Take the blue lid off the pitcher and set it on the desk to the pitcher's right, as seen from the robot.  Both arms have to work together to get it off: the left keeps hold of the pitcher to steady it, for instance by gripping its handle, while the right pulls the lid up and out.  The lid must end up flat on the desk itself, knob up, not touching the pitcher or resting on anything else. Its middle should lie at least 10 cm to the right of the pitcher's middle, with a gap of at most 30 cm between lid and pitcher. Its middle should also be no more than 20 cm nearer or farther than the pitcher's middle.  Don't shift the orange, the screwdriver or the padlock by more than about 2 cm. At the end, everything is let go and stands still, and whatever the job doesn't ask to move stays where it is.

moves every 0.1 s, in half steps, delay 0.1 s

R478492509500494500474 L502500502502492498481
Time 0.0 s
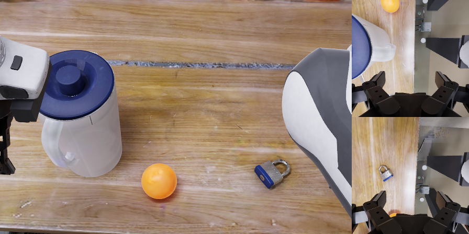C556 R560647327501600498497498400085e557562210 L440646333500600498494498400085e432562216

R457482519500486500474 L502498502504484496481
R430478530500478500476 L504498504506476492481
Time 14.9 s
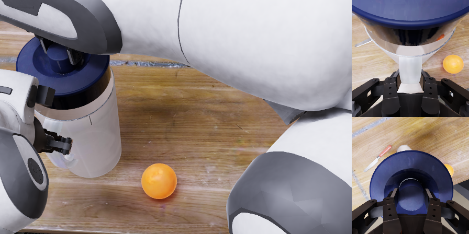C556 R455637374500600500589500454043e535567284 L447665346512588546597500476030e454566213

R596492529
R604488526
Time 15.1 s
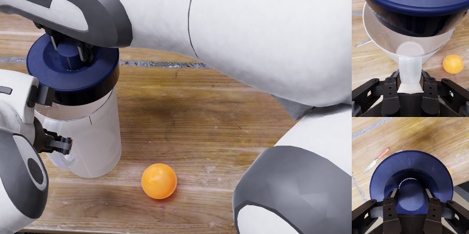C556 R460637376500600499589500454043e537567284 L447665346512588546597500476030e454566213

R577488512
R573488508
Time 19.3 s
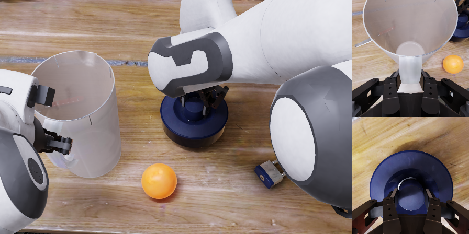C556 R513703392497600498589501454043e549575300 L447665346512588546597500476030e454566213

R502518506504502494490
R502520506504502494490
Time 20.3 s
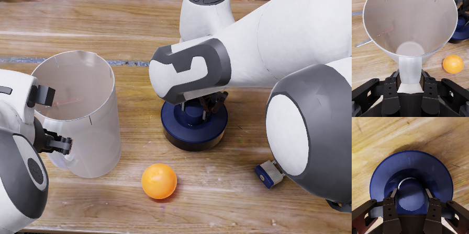C556 R513708392498600498589501454043e548577302 L447665346512588546597500476030e454566213

R498502504
R498502504
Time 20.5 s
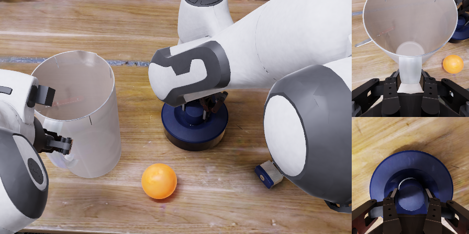C556 R513708392499600499589500454043e548578302 L447665346512588546597500476030e454566213

hold
hold
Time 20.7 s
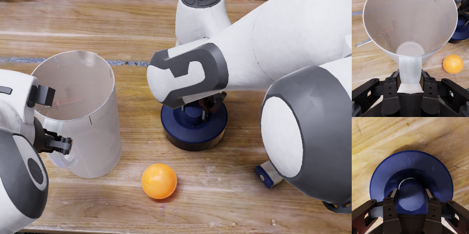C556 R513708392500600500589500454043e547578302 L447665346512588546597500476030e454566213

hold
hold
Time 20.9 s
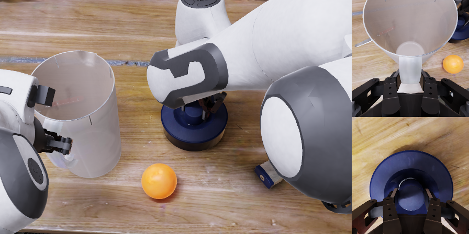C556 R513708392500600500588500453043e547578302 L447665346512588546597500476030e454566213

hold
hold
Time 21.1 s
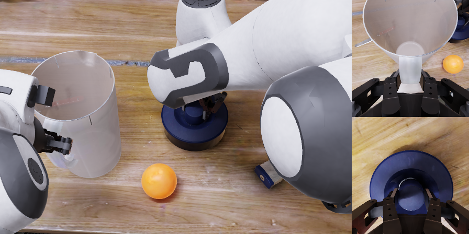C556 R513708392500600500588500453043e547578302 L447665346512588546597500476030e454566213

hold
R498498502500500500515 L500500500500500500528
R498500502500500500515 L500500500500500500528
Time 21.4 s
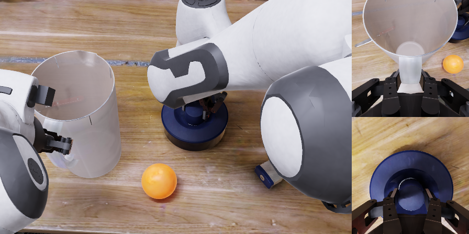C556 R513708392500600500588500453043e547578302 L447665346512588546597500476030e454566213

R498500500500500500515 L500500500500500500528
R498500500500500500510 L500502498500500500522
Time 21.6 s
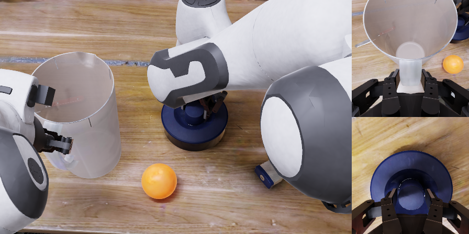C556 R513708392500600500588500453053e547578302 L447665347512588546597500476042e454566213

L498506494498500500510
L496508494
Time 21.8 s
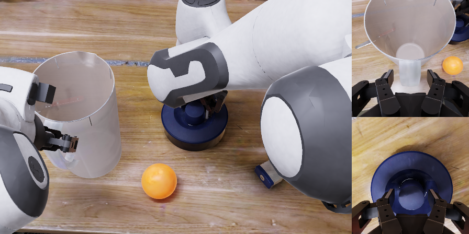C556 R513708393500600500588500453058e547578302 L448664347512588546597500476058e454566213

L496508494
L496508494
L496508494
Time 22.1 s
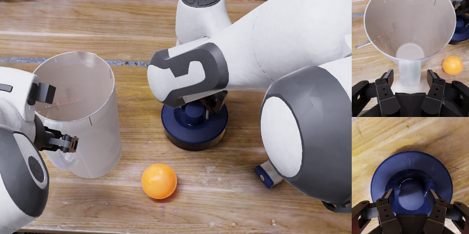C556 R513708393500600500588500453058e547578302 L448664347512588546597500476058e454566213

L498506494
L498502496
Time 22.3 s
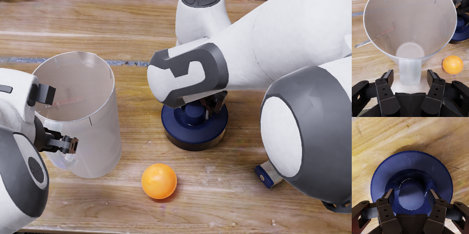C556 R513708392500600500588500453058e547578302 L447665347512588546597500476058e454566213

hold
R500476498 L497480488500500500527
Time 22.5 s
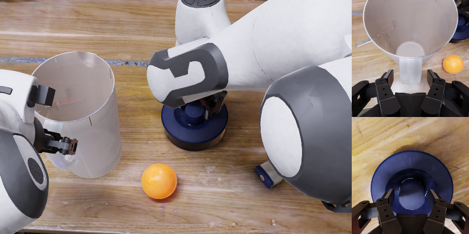C556 R513708392500600500588500453058e547578302 L447665346512588545597500476058e454566213

R502452500 L495460478500500500527
R502414498500500500527 L492434466500500502527
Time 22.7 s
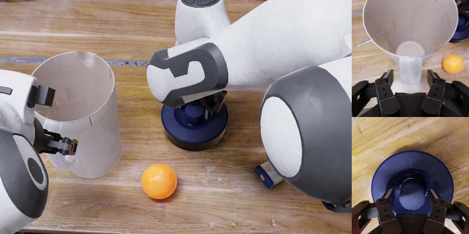C556 R513707393500600500588500453058e547578302 L447665346512589545597499476064e454566213

R504380494498500500527 L486408459502500504515
R505368488498500500525 L484404459504498504500
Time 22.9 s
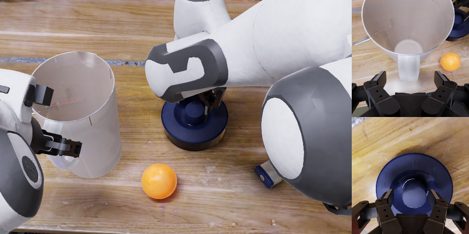C556 R512703394501600501589500454067e547576301 L447663344514589543597498474083e456569209

R507372484498500502512 L484412459506496504500
R507412480 L486438467504494504500e534582424
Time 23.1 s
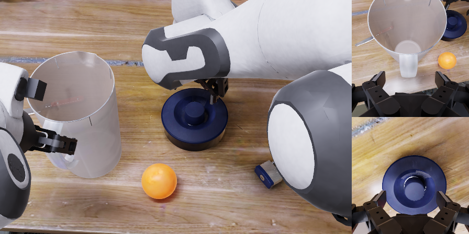C556 R513694395502600502589499454085e548573297 L447656342514589544596498473085e458574203

R505452478496500504500 L487464475502494506500e525558450
R503484478494500504500 L487482483500494506500
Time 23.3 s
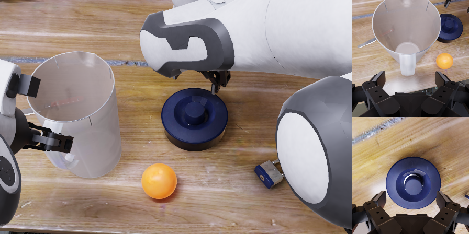C556 R513686395502600503589499454085e548571294 L447652341515588545596498473085e460579198

R503500478492500506500 L487492487500494506500
R503502478494500506500 L489496487498494506500
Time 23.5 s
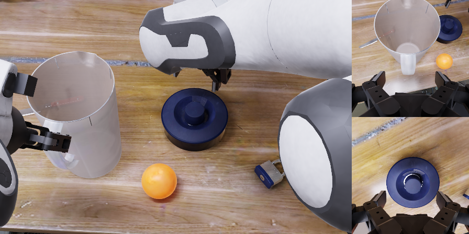C556 R513685395503600503589499454085e548570293 L447651341515588546596498473085e461581197

R501500480494500506500 L491496486498494506500
R501500482496498504500 L491496488500494504500
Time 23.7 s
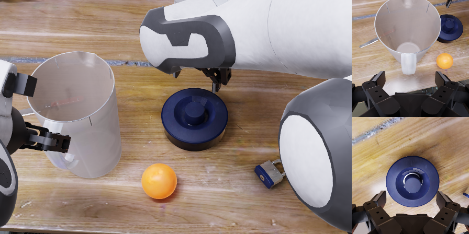C556 R513686394502600501588499453085e548570293 L446651340514588545597498474085e461581197

R501496486 L493494490
R501494490 L496496492
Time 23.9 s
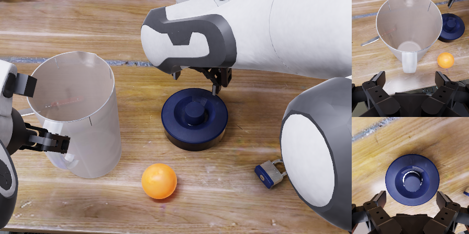C556 R513686393501600500588500453085e549570293 L446651340512588545597499475085e461582196

R502492492 L498498496
R502492494
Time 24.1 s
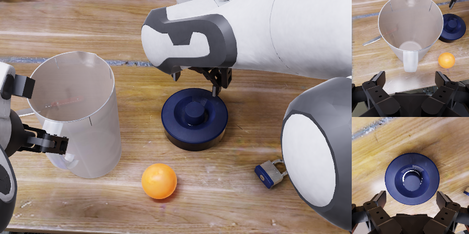C556 R513686393500600500589500454085e549570293 L445650339511588546597500476085e462583195

R502492496
R502496498 L504502502
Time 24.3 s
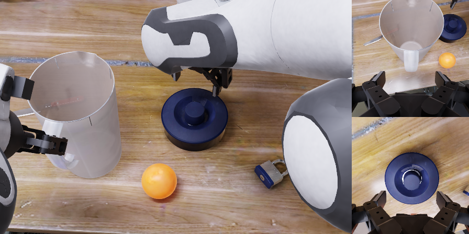C556 R513686392500600500589500454085e549569292 L445650339511588546597500477085e462584194

L504502502
L504502502
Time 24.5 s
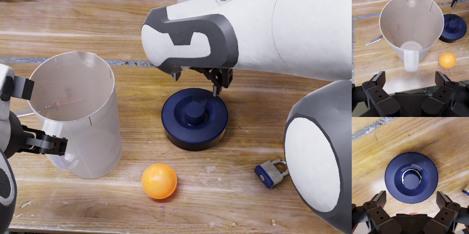C556 R513685392500600500589500454085e549569292 L445650339511588546597500477085e462584194

R500504502 L504502502
R500502502 L504502502
R500502504 L504502502
R500502504 L504502502
R500502504 L504502502
R500502504 L504502502
R498502504 L504502502
R498502504 L504502502
R498502504 L502502502
R498502504
R498502504
R498502504
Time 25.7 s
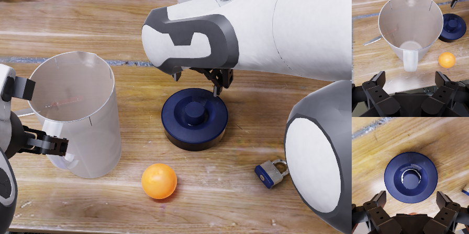C556 R513685392500600500589500454085e549569292 L445650338511588546597500476085e462584194

R498502504
R498502504 L500498504
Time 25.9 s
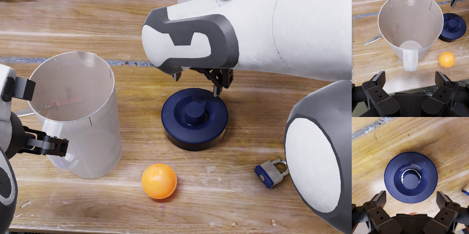C556 R513685392500600500589500454085e549569292 L445651338511588545597500476085e462584194

R498502504 L500496504
R498502504 L500496504
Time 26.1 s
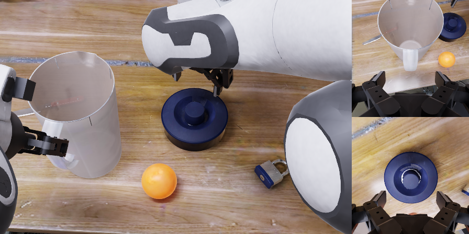C556 R513685392500600500589500454085e549569292 L445651338511588545597500476085e462584194

R498502504 L500496504
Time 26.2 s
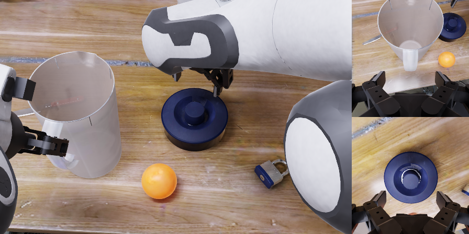C556 R513685392500600500589500454085e549569292 L445651338511588545597500476085e461584194

done
